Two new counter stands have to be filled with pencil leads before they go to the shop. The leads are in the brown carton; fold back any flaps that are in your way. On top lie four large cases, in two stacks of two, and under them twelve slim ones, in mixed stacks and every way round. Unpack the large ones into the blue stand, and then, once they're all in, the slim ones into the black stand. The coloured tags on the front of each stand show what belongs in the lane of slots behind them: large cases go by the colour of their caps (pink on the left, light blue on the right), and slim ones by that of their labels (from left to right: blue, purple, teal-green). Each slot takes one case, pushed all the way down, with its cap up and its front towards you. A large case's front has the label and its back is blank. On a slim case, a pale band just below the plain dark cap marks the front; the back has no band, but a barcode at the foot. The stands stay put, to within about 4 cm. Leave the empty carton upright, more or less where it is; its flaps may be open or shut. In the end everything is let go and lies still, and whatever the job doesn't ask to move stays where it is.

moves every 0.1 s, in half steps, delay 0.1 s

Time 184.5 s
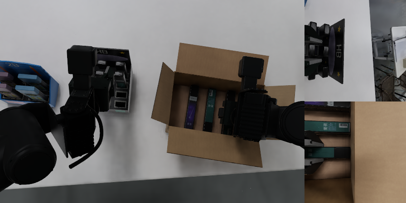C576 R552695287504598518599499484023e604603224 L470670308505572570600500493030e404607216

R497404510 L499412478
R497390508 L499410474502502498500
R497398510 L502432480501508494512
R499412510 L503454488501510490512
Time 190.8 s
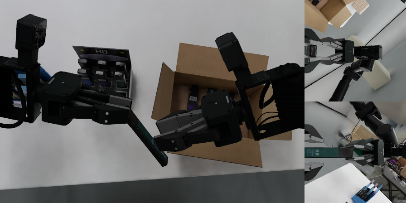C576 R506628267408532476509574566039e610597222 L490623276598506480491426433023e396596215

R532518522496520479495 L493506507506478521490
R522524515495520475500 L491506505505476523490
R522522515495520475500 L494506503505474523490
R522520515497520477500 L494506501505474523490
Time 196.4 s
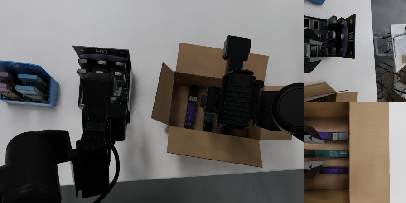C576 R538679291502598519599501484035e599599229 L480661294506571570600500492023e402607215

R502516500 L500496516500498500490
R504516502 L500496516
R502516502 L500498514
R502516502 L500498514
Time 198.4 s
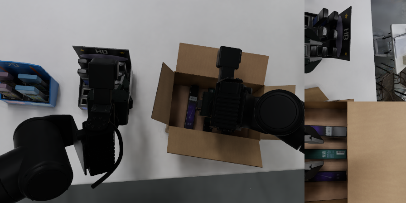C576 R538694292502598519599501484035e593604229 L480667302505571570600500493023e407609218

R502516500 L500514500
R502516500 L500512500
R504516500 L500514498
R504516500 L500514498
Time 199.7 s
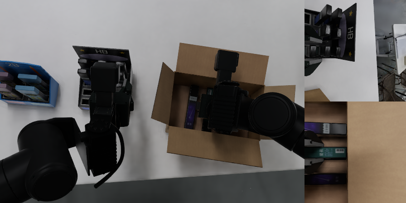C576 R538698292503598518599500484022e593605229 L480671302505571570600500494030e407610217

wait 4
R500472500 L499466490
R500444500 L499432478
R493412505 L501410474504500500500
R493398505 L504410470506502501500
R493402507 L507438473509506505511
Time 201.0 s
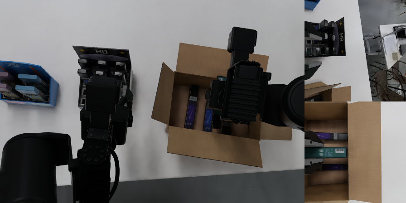C576 R539668292504598518599499483022e601595230 L481650292504562578599509487041e401605215

R489432505 L509502475513512512500
R478448501498498514490 L509500473516514514500
R462458495495494524490 L510496469522516519500
R454470495492494529490 L512500463522518519500
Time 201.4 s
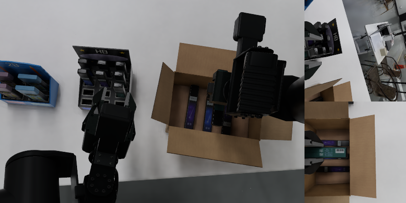C576 R535658291494599515599508485022e603592230 L483648287506550586595523480041e399605213

R450480494492496533490 L512498465522518519500
R449486492492496533490 L512500463522518519500
R449488490490494533490 L512498465522518519500
R447488490490494533490 L512500465522518521500
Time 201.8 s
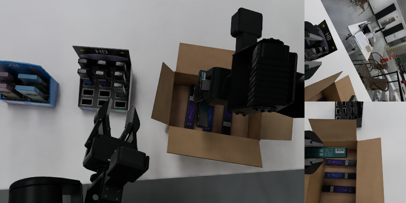C576 R525654289470595508594531488022e602593229 L485646281512535593588541474041e398606211

R447488490490496533490 L514498465522518521500
R447488490490494535490 L514498465522518519500
R447488490490494535490 L512496467524518519500e494510483
R447488490490496533490 L512498465522518519500e494510483
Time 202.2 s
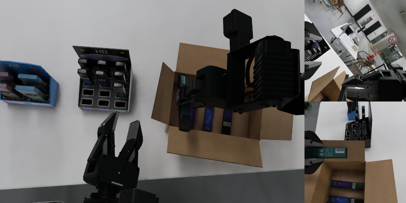C576 R514652287447585500584553489022e600596230 L488644275520518596576558473041e397606209

R445488489490496533490 L512502463522516519500
R445486489490494535490 L512500465522516519500
R447486490490494535490e463536504 L512500465522518521500
R451488492490496531490e462536501 L512498469520516518500
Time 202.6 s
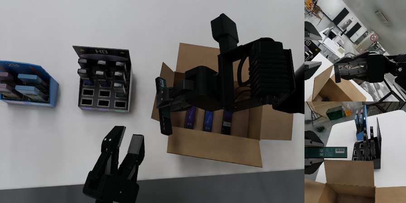C576 R504649285428569492569571488022e595600231 L490643268530505595564573476041e396607207

R457492493491496527490 L509500473516514516500
R466492494493496521490 L507500479515512512500
R480494498497500512490 L503502488507506507500
R482494498497500510490 L503504492505504507500
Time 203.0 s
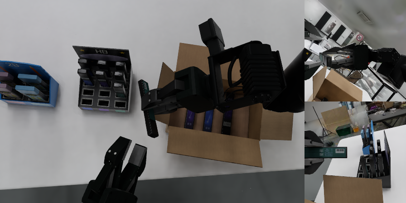C576 R497648283419557487559580485022e589604231 L492642264537498593556580479041e395606207

R478492497497498512490 L503498492507506507500
R478494497499498512490 L505500489507506507500
R482492498499498512490 L503500490507506505500
R482492498497498512490 L505500491505506505500
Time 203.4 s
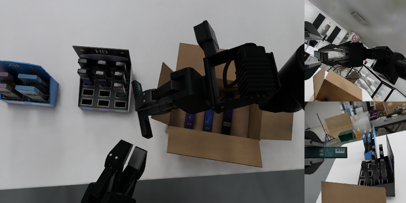C576 R494647282415551485552584485022e586605232 L493641262541494591552584482041e395605207

R480494498497498510490 L503502492505504507500
R484494498497500508490 L501502492505504505500
R490494499 L503502494
R494496501
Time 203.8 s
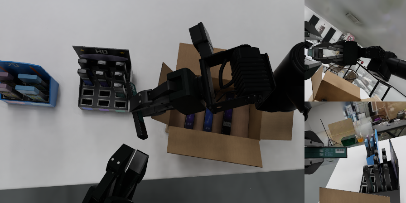C576 R492647282413546484549586483022e584606232 L493641261544492590549586484041e395605207

R496494502e492508499
R496494502
R494496499
hold
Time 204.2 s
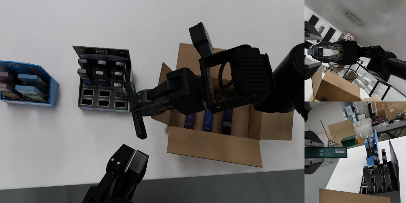C576 R492647282412546484548586483022e584607232 L493641261544492590549586484041e395605207

hold
hold
hold
hold
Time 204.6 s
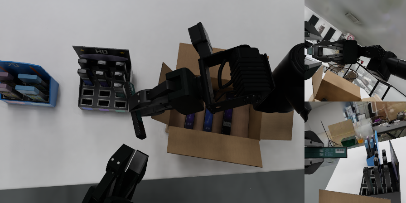C576 R491647282413546484548586483022e583607232 L493642261544492590549586484041e395605208

L506500515
L515500530
L515494540
L515494540500500498500
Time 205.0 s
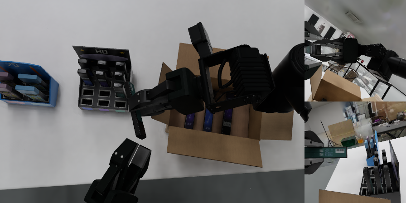C576 R491647282413546484548586483022e583607232 L495642266544493589548586483041e396605209

L509496523500500498469
L503496508500500500469
L500498502500500500478
L500498500500500500488
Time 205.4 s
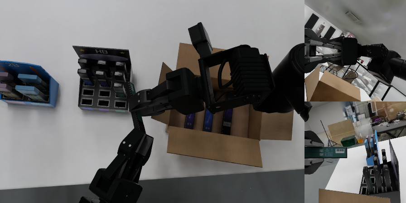C576 R491647282413546484548586483022e583607232 L496642268544493589549586483023e397605211

L500498500500500500488
L500498500500500500488
R500498500500500502518
R500498500500500502518
R500500500500500500514
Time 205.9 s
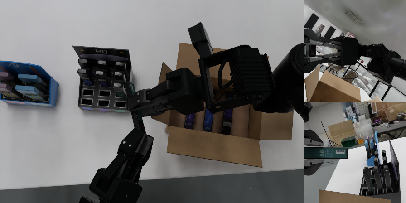C576 R491646282412545484547586483036e583607232 L496642268544493589549586482023e397605211

hold
hold
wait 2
R528488505
R553474510
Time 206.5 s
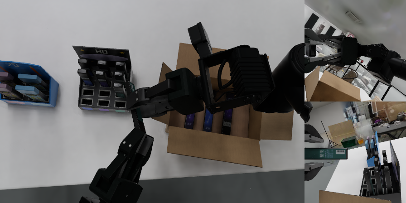C576 R493646282412545483547586483039e585606232 L496642268544493589549586482023e397605211

R567466514
R549488512506502487495 L493498505489492491490
R533514512509504475495 L485494510476484481490
R520516504509502473500 L485490510472482479490
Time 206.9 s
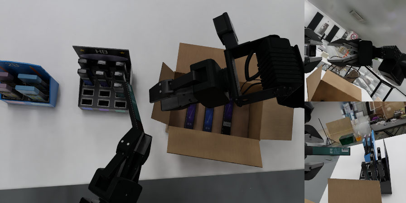C576 R503643285416553487555582484036e591603231 L494642270539499592555581478023e397605210

R522518505508502471500 L485488510474480479490
R522516505508502471500 L484488512474480479490
R522514505509504473500 L486490512474482479490
R522516505509504473500e515502492 L484488512476482479490
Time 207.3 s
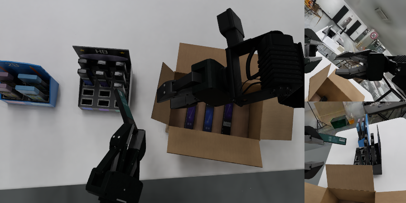C576 R508647287429570493570570487035e595601230 L491641272526514596570566472023e397607209

R522518503509502473500e509504493 L484490512474482479490
R518516504509504475500 L484490512475482477490
R521516507509504473500 L484488512477480477490
R522516505508502471500 L484490512474480479490e503510494
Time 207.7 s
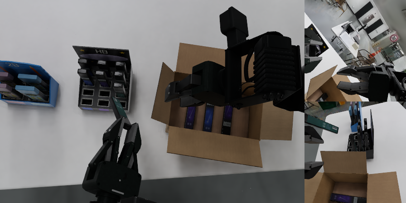C576 R513651288445584500583555488035e597601229 L487640274516530594583548471023e397607208

R520516504507502473500 L486488512474482479490e502508496
R519516506509504473500 L486488514474482479490
R520516504510504471500 L486488514474480479490
R520516504509502473500 L484488516476480479490
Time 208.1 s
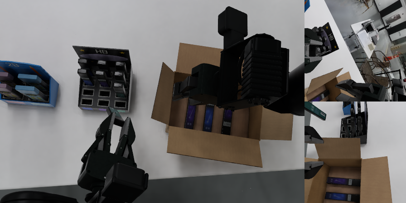C576 R518655290464593507592536488035e597599230 L484639275509548588593529475023e397607208

R520516504507502473500 L484488516476480479490
R520516504507504473500 L482490516474480479490
R517516506509502473500 L482488518474480479490
R518518504509502473500 L482498518478482481490
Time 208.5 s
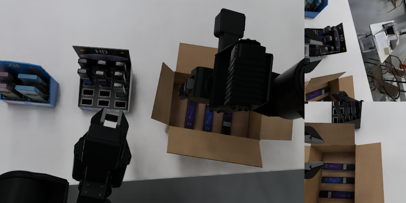C576 R523659292484598513597518486035e596599231 L481637277506563577598509484023e397605210

R516518504507504473500 L484506518480482483490
R512524501505502478500 L490538515487488490490
R506530501504500486500e491488511 L496560518495494495490
R508532501503500488500e493484509 L501570506494498497490
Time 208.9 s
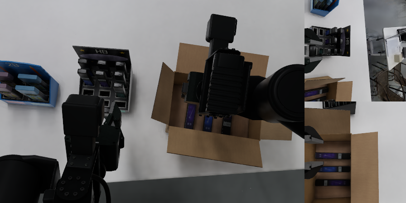C576 R526664292499598517599504484035e593599232 L479643281505570572600500492023e397606209

R508530503503500492500 L502558504
R502528502 L502550502
R502528500 L502542502e504504500
R500524498 L502534502e504502502
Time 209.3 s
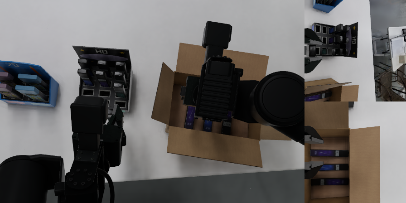C576 R527669293502598519599501484035e592598233 L479653282505570571600499493023e398609208

R500520498e497492506 L502526504
R500516498e497488506 L502522502
R504510500 L504520500
R502510500 L504518500
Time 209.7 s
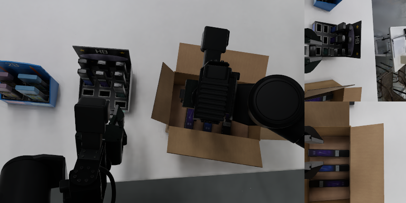C576 R527672292502598519599501484035e592598233 L479657283505570571600500493023e398610208

R500512500 L502518500
R500514500 L502520500
R500510500 L502516500
R500506498 L504508498
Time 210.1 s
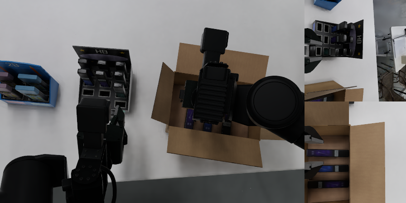C576 R527674293502598519599501484035e591598233 L478659283505570571600500493023e399610208

R500502498 L504504498
Re498492504 L502504500
Re498492504 L502504500
L502504498
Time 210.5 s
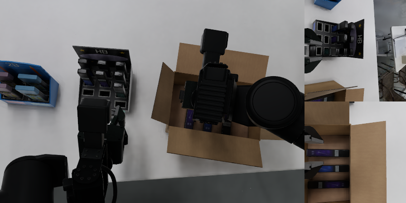C576 R527674293502598519599501484035e591598233 L479660283505570571600500493023e399611208

hold
hold
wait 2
R500506500 L501500506
R500512500 L501500512
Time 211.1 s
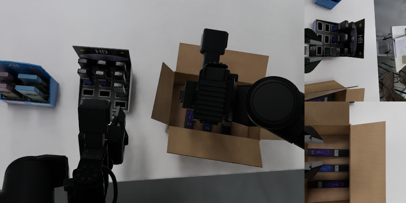C576 R527675293502598519599501485035e591598234 L479660283505570571600500493023e399611208

R500516500 L500500514
R500518498 L500500514
R500518498 L500498516
R500516500 L500498516
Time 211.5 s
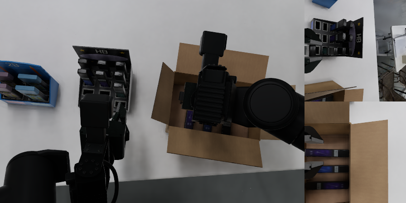C576 R527677293502598519599501484035e591598233 L479661286505571571600500493023e400611209

R498516500500502498500 L500498516
R500516498 L500498516
R500516496 L500496516
R500516498 L500496516500502500490
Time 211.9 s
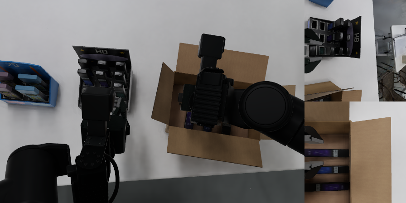C576 R527680292503598519599500484035e590599233 L480661289505571571600500493023e401611210

R500518500 L500498516
R500518500 L498498516
R500516498 L500498516
R500516498 L500496516
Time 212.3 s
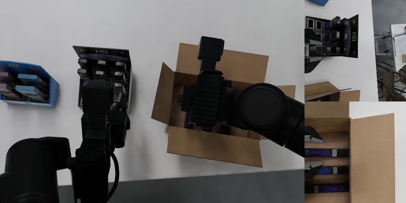C576 R526683293503598519599500484035e589600233 L480661291506571571600500492023e402611212

R500516498 L500496516
R500516498 L500498516
R498518498498502500500 L500502514
R500516498 L498502514
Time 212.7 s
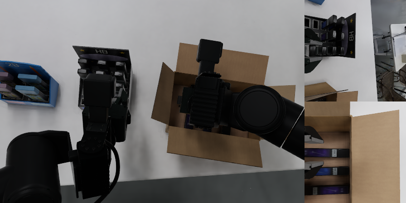C576 R527685292503598519599500483035e588601233 L480661294506571570600500492023e403611213

R500516498 L499504512
R500518500 L499506510
R500518498 L499508506
R500516498 L500512502
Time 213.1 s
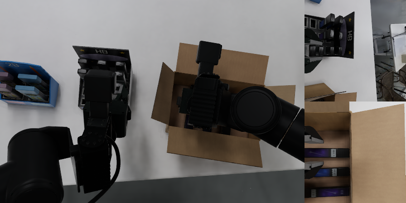C576 R526688292503598519599500483035e587602233 L480663296506570571600500492023e404611213

R500516498 L500514500
R500516498 L500514500
R500518498 L498514500
R500518498 L498516500
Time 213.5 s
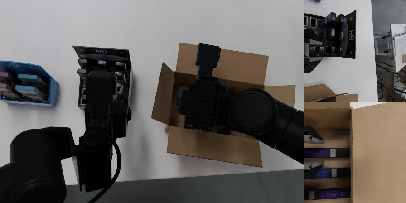C576 R526691292503598519599500483035e586603233 L480665296506570571600500492023e404612213

R500516498 L500514500
R500516498 L500514500
R500516500 L500514500
R500516498 L498514500
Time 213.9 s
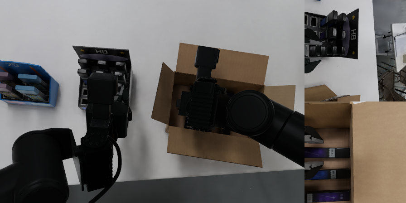C576 R526694292503598519598500483035e585604233 L480668296506570571600500492023e405613213

R500516498 L498514500
R500518498 L498516500
R500516498 L500516498
R500510498500500498475 L500508498500500500514
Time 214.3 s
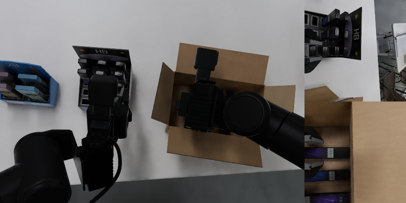C576 R527696292503598519598500482035e584605233 L480671296506570571600500492023e405614212

R498506498500500500475 L500502500500500500508
R498504498500500500484 L500500500500500500505
R500502498500500500488
R500502498500500500488
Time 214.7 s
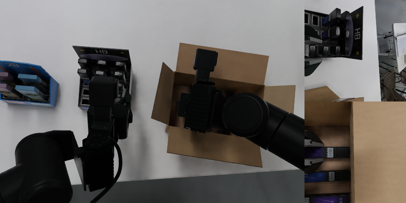C576 R526697292503598519598500483022e585605233 L480671296506570571600500492030e405613212

R500502498500500500488
hold
hold
hold
R500500500
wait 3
R500470500 L499476492
R500440500 L498450484
R497406508 L498430482
R497392510 L498424480
R497384510 L502430484498500496500
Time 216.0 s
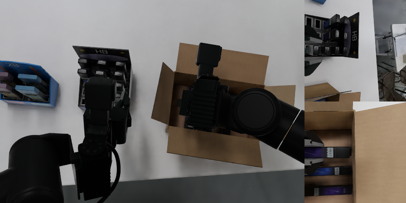C576 R527682291504598518598499483022e589601233 L480660291506571570600500492030e403610212

R497382510 L505434493497498494500
R497396512506498501490 L507450505493496491512
R497412512508496499490 L512464514490496487512
R497438508506496499490 L510476515491496489508
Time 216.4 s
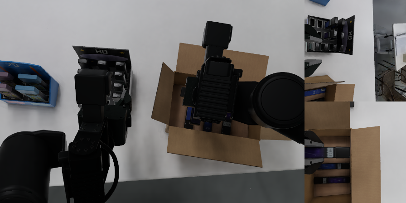C576 R527662292504598520599499484022e593594234 L482651290510575565600492494040e402607214

R497454512511488495490 L514476522490496487500
R496464514518482488490 L521476525484494484500
R494470515522478484490 L521470531484492482500
R492478513524474485490e499460510 L521472529484494480500
